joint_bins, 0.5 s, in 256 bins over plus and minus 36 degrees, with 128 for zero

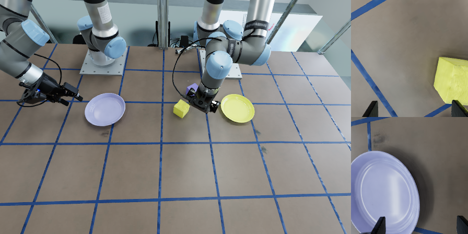R joints 49 -92 134 -117 -70 -45, 379 -405 86, -1 43 -90, 1 -90 -43, 87. L joints -97 -96 -126 -52 88 21, 400 179 87, -10 -4 -99, -49 -87 8, 87. Camera 814 22 708, -50 6 -86, 2 100 6

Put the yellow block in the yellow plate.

128 128 128 128 128 128 255 111 129 127 135 132 117 254
